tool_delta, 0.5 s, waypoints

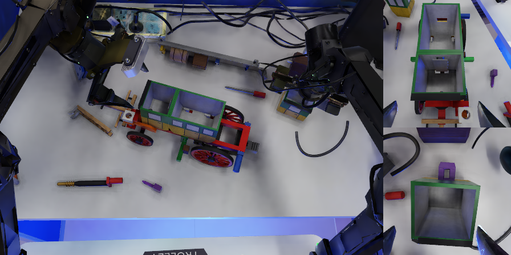R 296 762 397, 6 97 25, 93 4 -36, 86. L -74 673 365, 69 69 -20, -28 0 -96, 86. Camera 856, 5 92 38, 100 -6 0

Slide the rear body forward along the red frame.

R505505509495500504501 L500500499500499500501
